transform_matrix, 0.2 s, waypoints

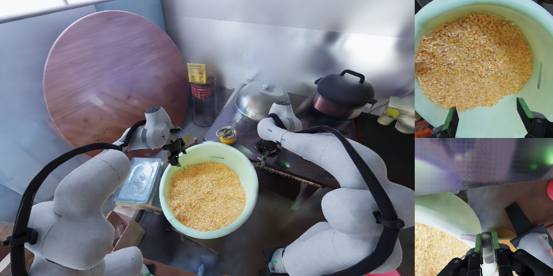R 457 -350 716, -16 8 -98, -48 -88 1, 18. L 471 114 749, -7 -22 -97, 95 -33 1, 87. Camera -107 -1 1517, 69 -3 -73, -8 -100 -3
right matrix: 0.862 -0.482 -0.158 0.457 -0.476 -0.876 0.076 -0.350 -0.175 0.009 -0.985 0.716; gripper: 0.018
left matrix: 0.319 0.945 -0.068 0.471 0.918 -0.326 -0.224 0.114 -0.234 0.009 -0.972 0.749; gripper: 0.087

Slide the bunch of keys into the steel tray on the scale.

right matrix: 0.807 -0.571 -0.149 0.461 -0.564 -0.821 0.093 -0.320 -0.175 0.009 -0.984 0.715; gripper: 0.000
left matrix: 0.242 0.968 -0.067 0.479 0.928 -0.251 -0.277 0.094 -0.285 0.005 -0.959 0.744
